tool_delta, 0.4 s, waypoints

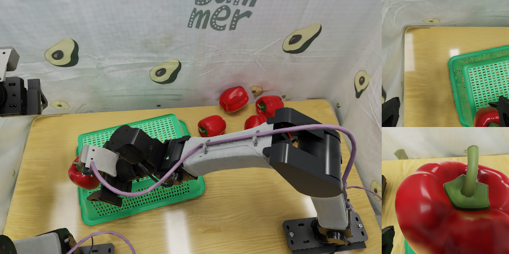R -226 642 243, -85 53 -3, -2 2 100, 89. L -350 475 340, -2 89 45, 100 -2 8, 89. Camera 773, 0 86 52, 100 0 0

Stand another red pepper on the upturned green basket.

R519505479498502498501 L500500500500500500501
